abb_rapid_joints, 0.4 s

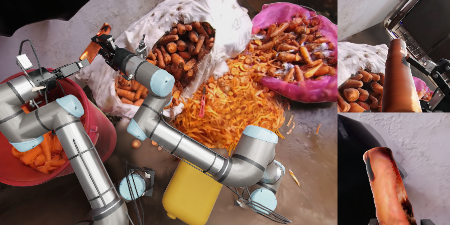R joints -24 -125 -49 -17 84 -73, 513 447 617, 49 85 -18, -32 -2 -95, 46. L joints 123 -101 90 -114 -153 -178, 434 481 621, 71 -60 -37, -21 -68 70, 62. Camera 128 146 1226, 25 3 -97, 10 -99 -1
T_ROB_R: MoveAbsJ [-23.7,-124.5,-48.9,-17.1,83.7,-73.2], vmax, fine, tool0;
T_ROB_R: g_MoveTo 45.7;
T_ROB_L: MoveAbsJ [123.4,-101.4,90.1,-114.1,-152.8,-177.6], vmax, fine, tool0;
T_ROB_L: g_MoveTo 62.3;

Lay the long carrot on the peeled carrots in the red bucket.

T_ROB_R: MoveAbsJ [-22.8,-124.0,-49.7,-16.8,82.8,-73.0], vmax, fine, tool0;
T_ROB_R: g_MoveTo 9.0;
T_ROB_L: g_MoveTo 62.6;
